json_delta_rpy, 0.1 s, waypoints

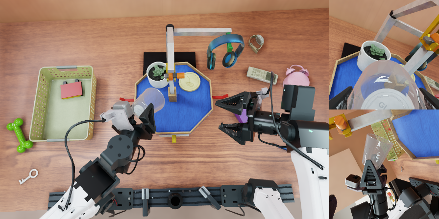R 215 -121 277, 30 87 -39, -46 -23 -86, 93. L 258 101 240, 92 -30 -24, -16 -87 47, 61. Camera 33 31 895, 32 0 -95, -2 -100 -1

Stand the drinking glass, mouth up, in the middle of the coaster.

{"right": {"position": {"x": -0.1, "y": 15.2, "z": 2.2}, "rotation": {"roll": 7.1, "pitch": -1.0, "yaw": 3.2}}, "left": {"position": {"x": -16.0, "y": -12.7, "z": 7.8}, "rotation": {"roll": -9.4, "pitch": -3.5, "yaw": 0.7}, "grip": 0.22}}
